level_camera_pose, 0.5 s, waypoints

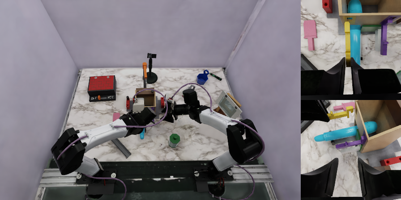R 84 828 457, -90 41 14, 16 1 99, 43. L -54 838 418, -5 70 71, 100 1 6, 9. Camera 954, 1 83 56, 100 -2 0
R521707364410541514516501599043 L486709355495570571600501506009

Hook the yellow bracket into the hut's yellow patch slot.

R521705364409540514515500599043 L487710355496570571600500505000
